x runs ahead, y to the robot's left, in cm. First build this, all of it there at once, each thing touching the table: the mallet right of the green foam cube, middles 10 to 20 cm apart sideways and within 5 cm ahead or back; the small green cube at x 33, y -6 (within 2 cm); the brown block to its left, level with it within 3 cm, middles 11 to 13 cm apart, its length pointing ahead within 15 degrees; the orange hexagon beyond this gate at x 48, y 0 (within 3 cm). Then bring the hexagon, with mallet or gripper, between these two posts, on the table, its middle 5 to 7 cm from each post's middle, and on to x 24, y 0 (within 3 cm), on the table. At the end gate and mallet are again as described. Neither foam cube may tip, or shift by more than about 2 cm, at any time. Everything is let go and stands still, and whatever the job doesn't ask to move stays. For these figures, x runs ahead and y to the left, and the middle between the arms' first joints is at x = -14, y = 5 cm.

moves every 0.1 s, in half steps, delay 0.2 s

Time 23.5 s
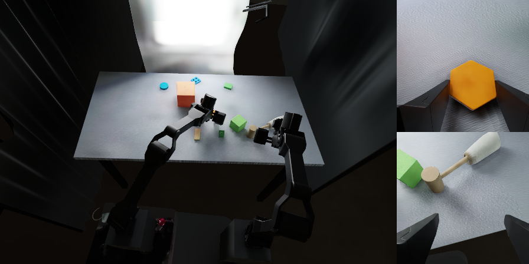C557 R586694366513583554597501475069 L524730426526568568593499465044

L495508417499492499500
L495508417
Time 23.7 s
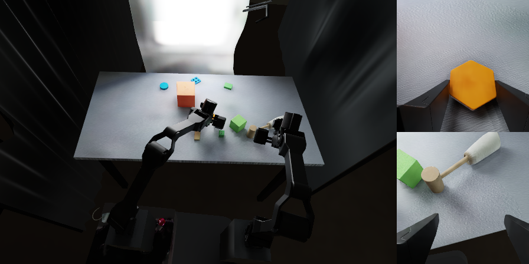C557 R586694366513583554597501475069 L523730417524568569595499467044

L494510418
L494508429
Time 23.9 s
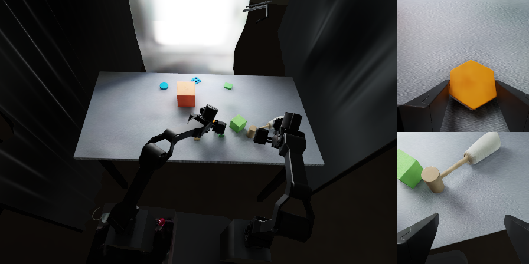C557 R586694366513583554597501475069 L523730411523568570595499469044

L496508439
L497506448
